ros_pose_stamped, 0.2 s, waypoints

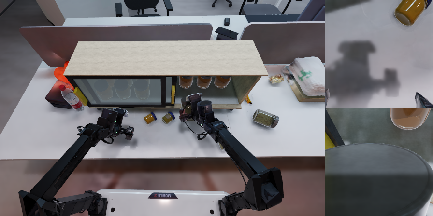R 447 -140 172, 75 29 -60, 33 -94 -5, 80. L 332 204 155, 45 -14 -88, -28 -96 1, 88. Camera 6 -15 891, 52 2 -85, 2 -100 -1
right_pose: {position: {x: 0.4467, y: -0.1396, z: 0.1720}, orientation: {x: -0.883, y: -0.138, z: -0.438, w: 0.095}}
right_gripper: {position: 0.0798}
left_pose: {position: {x: 0.3316, y: 0.2041, z: 0.1546}, orientation: {x: 0.960, y: -0.135, z: 0.242, w: 0.039}}
left_gripper: {position: 0.0877}

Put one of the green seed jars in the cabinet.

right_pose: {position: {x: 0.4821, y: -0.1463, z: 0.2101}, orientation: {x: -0.810, y: -0.138, z: -0.560, w: 0.110}}
right_gripper: {position: 0.0581}
left_pose: {position: {x: 0.3316, y: 0.2041, z: 0.1547}, orientation: {x: 0.960, y: -0.135, z: 0.242, w: 0.040}}
left_gripper: {position: 0.0886}
